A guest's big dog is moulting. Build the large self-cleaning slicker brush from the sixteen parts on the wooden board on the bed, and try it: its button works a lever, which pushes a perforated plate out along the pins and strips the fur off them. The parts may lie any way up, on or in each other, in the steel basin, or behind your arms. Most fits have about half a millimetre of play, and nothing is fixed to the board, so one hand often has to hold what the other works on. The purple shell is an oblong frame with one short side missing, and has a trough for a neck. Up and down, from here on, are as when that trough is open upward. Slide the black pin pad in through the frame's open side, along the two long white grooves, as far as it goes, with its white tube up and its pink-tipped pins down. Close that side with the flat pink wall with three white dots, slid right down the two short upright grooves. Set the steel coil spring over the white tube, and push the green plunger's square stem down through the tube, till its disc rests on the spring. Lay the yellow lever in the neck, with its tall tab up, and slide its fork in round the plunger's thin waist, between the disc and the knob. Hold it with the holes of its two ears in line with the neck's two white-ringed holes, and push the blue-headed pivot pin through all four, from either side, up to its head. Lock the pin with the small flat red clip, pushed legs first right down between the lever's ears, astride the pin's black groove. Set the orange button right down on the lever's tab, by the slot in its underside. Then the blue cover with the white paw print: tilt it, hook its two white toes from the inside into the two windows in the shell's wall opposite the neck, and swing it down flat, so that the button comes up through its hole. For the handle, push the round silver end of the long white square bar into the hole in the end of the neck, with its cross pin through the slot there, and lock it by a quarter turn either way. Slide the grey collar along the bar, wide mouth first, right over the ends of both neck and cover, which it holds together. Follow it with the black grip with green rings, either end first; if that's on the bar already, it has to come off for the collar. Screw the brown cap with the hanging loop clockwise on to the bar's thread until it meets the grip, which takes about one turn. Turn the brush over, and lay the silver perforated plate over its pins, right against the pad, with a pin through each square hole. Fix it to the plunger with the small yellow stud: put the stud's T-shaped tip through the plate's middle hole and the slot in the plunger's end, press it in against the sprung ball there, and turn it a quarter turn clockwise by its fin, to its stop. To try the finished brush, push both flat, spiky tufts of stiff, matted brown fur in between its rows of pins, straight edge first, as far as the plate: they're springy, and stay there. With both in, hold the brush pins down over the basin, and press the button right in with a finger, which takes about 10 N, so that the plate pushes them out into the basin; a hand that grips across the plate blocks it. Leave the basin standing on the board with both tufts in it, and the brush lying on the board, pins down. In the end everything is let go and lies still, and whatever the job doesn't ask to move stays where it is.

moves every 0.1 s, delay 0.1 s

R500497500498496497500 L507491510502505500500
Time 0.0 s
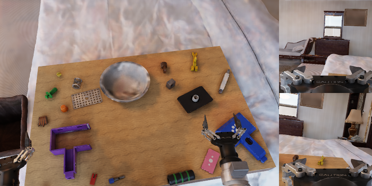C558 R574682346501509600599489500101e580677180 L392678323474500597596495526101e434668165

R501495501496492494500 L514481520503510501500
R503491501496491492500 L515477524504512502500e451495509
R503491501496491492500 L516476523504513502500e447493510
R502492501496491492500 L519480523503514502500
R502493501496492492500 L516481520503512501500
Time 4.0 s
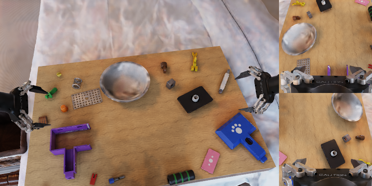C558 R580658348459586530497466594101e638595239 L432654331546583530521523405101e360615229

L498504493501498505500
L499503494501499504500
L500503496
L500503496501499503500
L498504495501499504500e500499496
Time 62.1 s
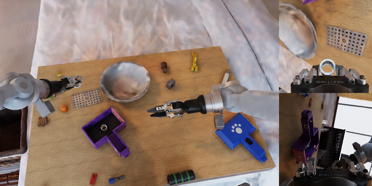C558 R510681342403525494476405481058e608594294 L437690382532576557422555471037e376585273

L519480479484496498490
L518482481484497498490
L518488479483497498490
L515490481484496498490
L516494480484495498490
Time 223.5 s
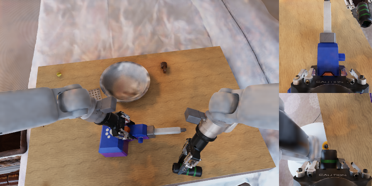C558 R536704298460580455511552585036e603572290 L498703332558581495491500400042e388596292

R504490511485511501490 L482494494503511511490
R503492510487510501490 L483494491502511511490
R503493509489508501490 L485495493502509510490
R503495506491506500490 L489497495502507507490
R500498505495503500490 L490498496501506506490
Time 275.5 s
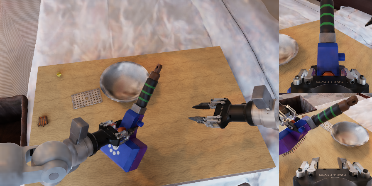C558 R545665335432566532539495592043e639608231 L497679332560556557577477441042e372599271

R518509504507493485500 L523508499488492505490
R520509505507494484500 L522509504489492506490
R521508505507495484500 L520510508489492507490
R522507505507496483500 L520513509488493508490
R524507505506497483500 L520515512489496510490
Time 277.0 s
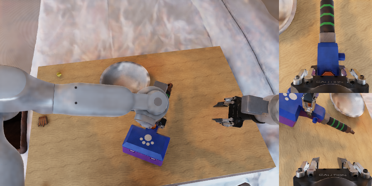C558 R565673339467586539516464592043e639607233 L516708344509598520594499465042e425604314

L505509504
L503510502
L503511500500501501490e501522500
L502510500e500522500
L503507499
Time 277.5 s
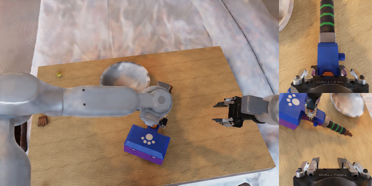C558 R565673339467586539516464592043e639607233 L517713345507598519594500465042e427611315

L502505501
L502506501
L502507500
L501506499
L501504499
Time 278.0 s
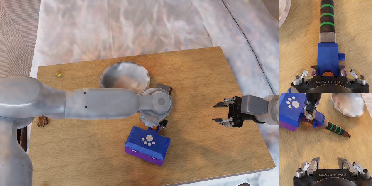C558 R565673339467586539516464592043e639607233 L517715345507598519594500465042e427614315

L502502500
L502501500
L502501500
L502501500
L502501500
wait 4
L500501499499500500517
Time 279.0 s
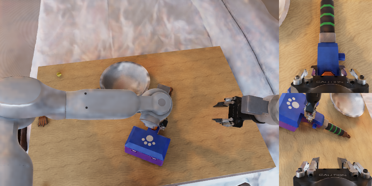C558 R565673339467586539516464592043e639607233 L517715345507598520594500465042e428615315

L500501499499500500517
L500500499500500500514
L499501498
L499501499
L498501500
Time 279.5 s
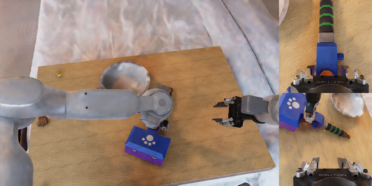C558 R565673339467586539516464592043e639606234 L518715345508598519594499465058e428614315

hold
R490506500501494495532 L497486497
R481511500501487490532 L497471494
R474514498500484488523 L497463497
R475515498501484488507 L494465499502501498500
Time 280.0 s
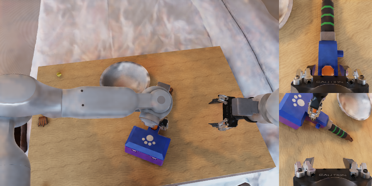C558 R560676339471589536500462593074e638600241 L517707343508598519594500465058e423611313

R476514498501485488500 L482476507506502495500
R478513497500487489500 L473485513509503493500
R483510498500490492500 L475492509506502495500
R485510498500491493500 L476496509506504496540
R484510499501490492500 L473496515509506495540
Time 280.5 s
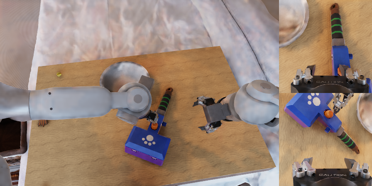C558 R550682339479593532474463589075e632589258 L507699349518594530591496460068e407607307

R483510499501490492500 L468499514508506496533
R483510498500489492500e480479529 L470501512506508497514e467491476
R482510499500489492500e477478530 L469501513506509498500e470486476
R484508500501490492500 L468500515507508499500
R484509500501489492500 L469502514505509500500
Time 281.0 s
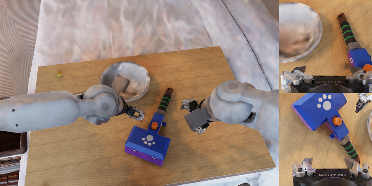C558 R542686339487594530453467582075e623581271 L491699358529587540584497446101e391605296

R482511499501489491500 L468503515504511501500e483483481
R484510499500490492500 L470502516504509501500e489477486
R483510499500489492500 L469502517504510503500
R481511500501488491500 L468504517502512504500
R483509499501490492500e469487524 L472503516501508504500e501479496
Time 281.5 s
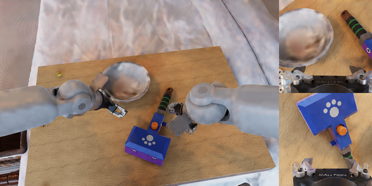C558 R534691339496595530433475570075e610575284 L477701364535586537570503428101e385598289

R483509499501490492500e465487523 L472503517500508505500e508473502
R481510500501488490500 L470504518500513507500
R484508500501491492500 L473503517500508506500
R483510499500490492500 L474504516498507507500e518478510
R480512500501487490500 L473506515496512509500e527473516
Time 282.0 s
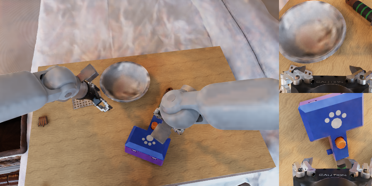C558 R527696339505595531419485557075e593570295 L465704370533590529556506417101e389590291

R484509499501491493500 L475502517499507507500
R483509498500491493500 L475504517497506508500
R480511500501487490500 L473508515494510511500e533486520
R484508499500491494500 L480504515497505508500e528486515
R490506498500495496500 L479504514497504508500
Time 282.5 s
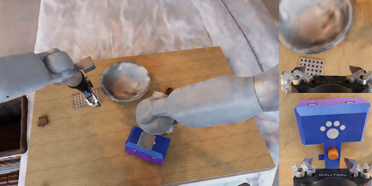C558 R518700339512593533409497541075e577570303 L453707378522596519542508410101e401583298

R493504500500496497500 L478506512494506509500
R493504499500496497500 L481505514496505508500
R497502500e501509505 L484505512497503507500e527499514
R498502499e507511504 L486506508496502507500e528499513
R498502498 L488504508496502506500
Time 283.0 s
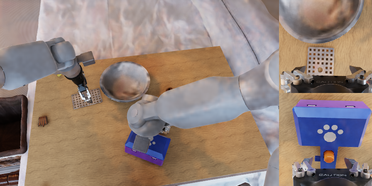C558 R517701339514593534407501537075e573571305 L445710382509599508534505406101e413582305

R498501499 L490503507497502505500
L491503506498501504500
Re506507502 L495502504498501503500
Re508509502 L494502504498501503500
L494503504498501503500
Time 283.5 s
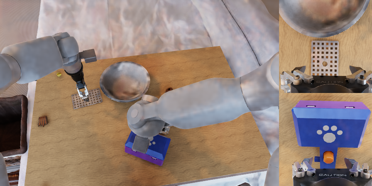C558 R516701339514593534407501537075e575573305 L441711384503600503532502405101e420585308

L493503504498501503500
L495502503
L498501502
Re505505501 L500500501
Re505505501 Le505498501
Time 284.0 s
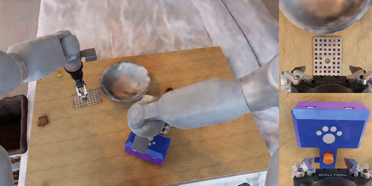C558 R516701339514593534407501537075e576574306 L439712385500600501531501405101e423586310

hold
hold
hold
hold
hold
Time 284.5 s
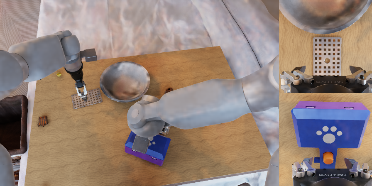C558 R516701339514593534407501537075e576575306 L439712385500600501531501405101e423586310

hold
hold
hold
hold
R502510505499500501481 L500511500500501501493
R504518508499500501481 L500520500500501501493
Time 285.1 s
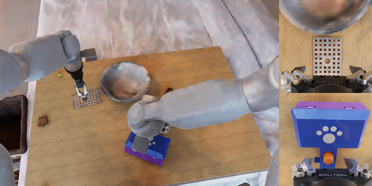C558 R516702340513593534407500537070e577577306 L439713386500600502530502405099e424587310

R505516506499500500486 L500519497499500500495
R503514504 L499516498
R501513505e503514504 L500514500
R502513503e504515504 L501515498
R501511501 L502511499
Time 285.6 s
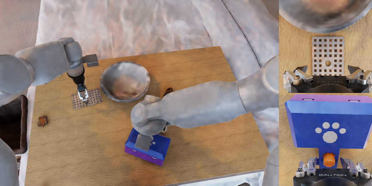C558 R518710343513593534407500537056e577582308 L438721385500600501530501405095e425592312

R501508501 L501509500
R501508502 L501508500
R501508502 L501509499
R500507501 L502508499
R500506501e504510502 L502507499
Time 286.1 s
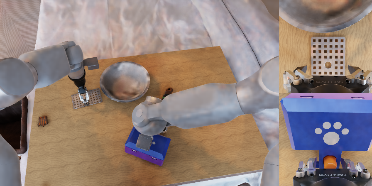C558 R518713344513593533407500537056e578585309 L438725385500600501530501405095e425595313

R500505501e505511501 L501505500
R500503499 L501503500
L501502499e496504500
R499500499499500500472 L502501499499500500472e496504499
R500501499499500500472 L500501498499500500472
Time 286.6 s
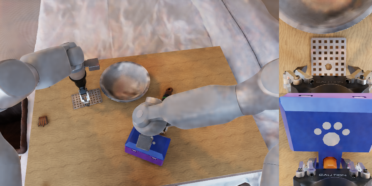C558 R518714344513593533407500537048e579588310 L439726385500600501530501405087e425596313

R500500500500500500480 L499501499500500500479
R500500500500500500487 L499500500501501501487
R500501500500500500487 L499500500500501500487
R500501500500500500487 L499500499500500500487
L498500500
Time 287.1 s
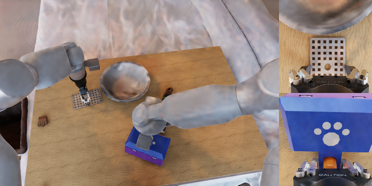C558 R518714344513593533407500537042e579588310 L439726385500600501530501405080e424596313

hold
hold
hold
hold
hold
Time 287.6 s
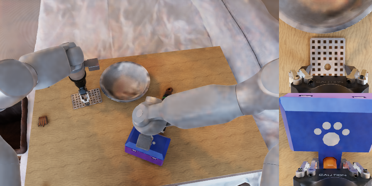C558 R518714344513593533407500537042e580587309 L439726385500600501530501405080e424595312

hold
R502485500500500502490 L500484498499501499490
R504469500501500503490 L500467496
R513456502504501508490 L499452494501503496490
R521454504507501513490 L499449487501505492490
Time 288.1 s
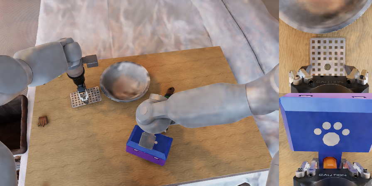C558 R521705343508594534407495537042e589584302 L439715383503600500528500404080e420588309

R527457502508502516490 L500449481500506490490
R526459501508502518490 L504449479500506490490
R524461501509502518490 L509448477500507489490
R523462502509503518490 L511448477500507488490
R520463500508503518490 L515449477500507488490
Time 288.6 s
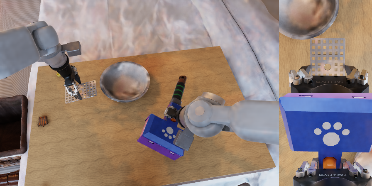C558 R533687343482587547414463536042e620584275 L442689372522597498516494402080e407572296

R519463502509503518490 L518451478500508488490e474486472
R518464503509503519490 L522452477500508488490e476490474
R517465502509503519490 L524453477500507487490
R513470503508503516490 L524460480501507489490
R509474503507502514490 L521468484501506491490
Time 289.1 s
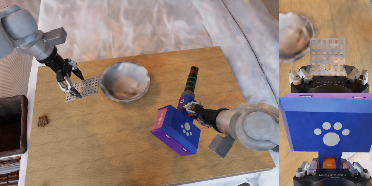C558 R542672343460571558432435533042e638600242 L451666360541591493502492400080e397566285

R508476502507501512490 L521471484500505491490
R506484503504501508490 L513482491500503494490
R504484503504501508490 L515483490500503495490
R504480503506501510490 L521479486500505493490
R507477503507502512490 L525473484500506491490
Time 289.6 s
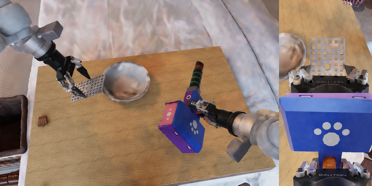C558 R545666343450559563444422528042e639613226 L460656353551585489493491401080e393564280

R504483503505502508490 L515484490500503495490
R504485503505502508490 L517485491501503495490
R503482502506501510490 L524481487500504493490
R505482501506501512490 L528477485500505491490
R504487502504501508490 L517486490500503495490
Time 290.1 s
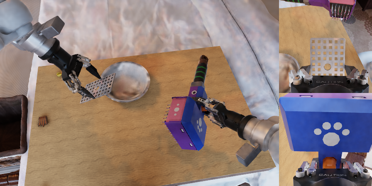C558 R546659343442544569459412522042e637621215 L471647347560578485486492401080e391564277

R503488502504501508490 L517487490500503495490
R501484501505501510490 L525484487500504493490
R503484501505502512490 L530481485501505492490
R502488500504501507490e495513489 L519488491501503495490
R501489500504501507490e495513491 L520489491500503495490
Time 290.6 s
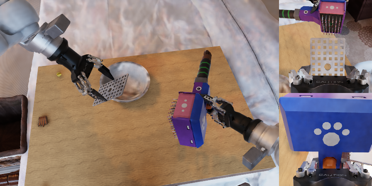C558 R548655343439532572472406517042e635627208 L481640341566572481479494402080e391564277

R499484501506501511490 L527486488500504493490
R500483501506501512490 L532485485500505492490
R501489501504501507490 L520491491500503495490
R499488501505501507490 L520492491500503496490
R498485501506501511490 L528490489500504494490
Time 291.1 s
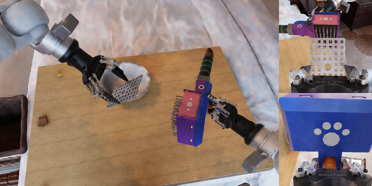C558 R547650343436517575487401510042e633631204 L492634336572565477473496404080e391565278

R498485501506501512490 L535488485500505493490
R500489501504501507490 L522493490500503496490
R498489500504501508490 L522495491500503496490
R497485500506501511490 L529494490500504494490
R496486500506501512490 L534494486500505494490
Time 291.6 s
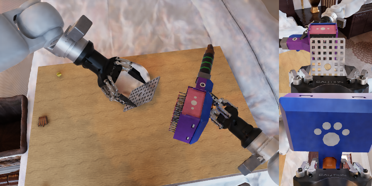C558 R546646342436500577504400503042e632633204 L506630330577558472467499406080e394565281

R498490501504501507490 L520496492500502496490
R496489500505501510490 L517499493500501497490
R494484500508501514490 L519501494500501497490
R495489500506500510490 L515501493
R493489501506501511490 L509502496
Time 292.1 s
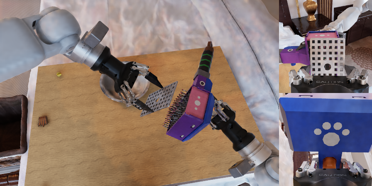C558 R544643342439483577521402495042e631639206 L516630326578554470464500407080e397566284

R491485500508502516490 L506502498
R492488499506501511490e488530503 L505501498
R494489501505501509490 L503499499
R493490501505500509490 L502499500
R492491500505500509490
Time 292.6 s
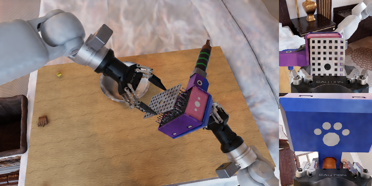C558 R540642342445466576539409487042e627650208 L517631326578554470464500407080e397566285

R494490500505501508490
R496490499504501506490
R496491499504501506490
R495492499504500507490
R496493500503500505490
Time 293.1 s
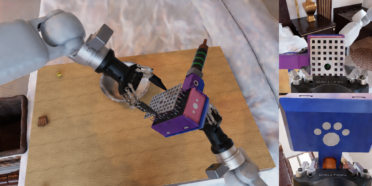C558 R537641342450457575548414482042e621660208 L517631326579554470464500407080e398566285

R499492500503500503490
R500491500
R500493500
R500493499
R500493499
